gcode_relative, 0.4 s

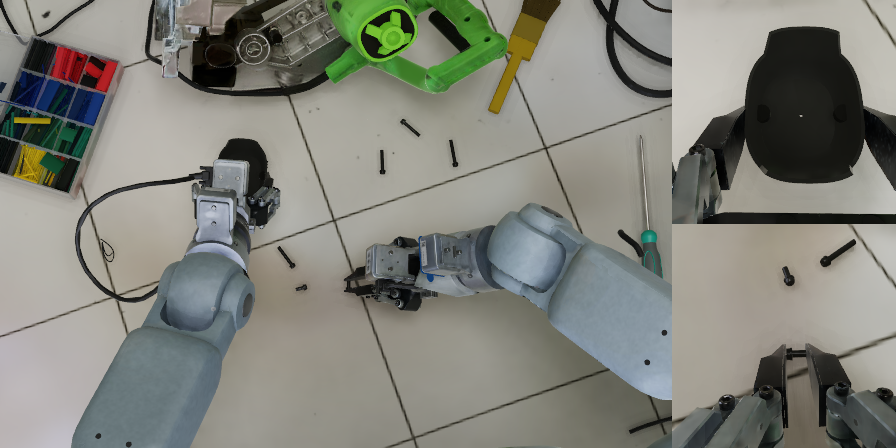R 323 -101 10, 22 64 -74, 95 -32 0, 14. L 510 -13 22, 62 -27 -74, -39 -92 0, 67. Camera 119 -9 1330, 21 -7 -97, -33 -94 0

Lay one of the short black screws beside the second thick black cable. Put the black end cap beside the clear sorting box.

T1 G91 G1 X4.8 Y-16.3 Z40.8 A0.0 B0.1 C0.1 S0.0
T2 G91 G1 X-3.3 Y12.6 Z30.5 A0.0 B-0.1 C0.0 S56.0
